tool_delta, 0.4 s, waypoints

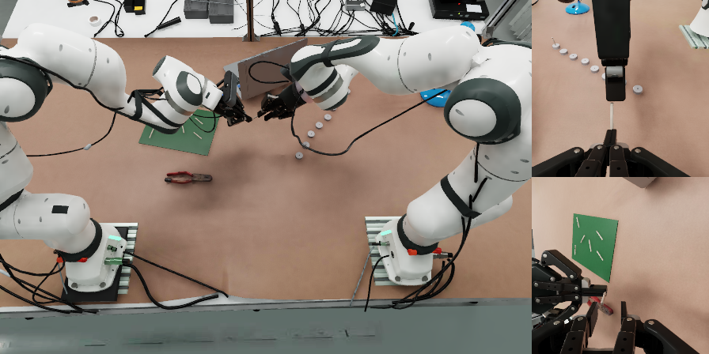R 9 884 625, -70 72 -4, 72 70 1, 32. L -48 912 630, 71 71 -1, -1 -1 -100, 2. Camera 1076, 2 91 40, 100 -2 0

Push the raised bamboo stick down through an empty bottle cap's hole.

R509499510501503501501 L500493504502500499498
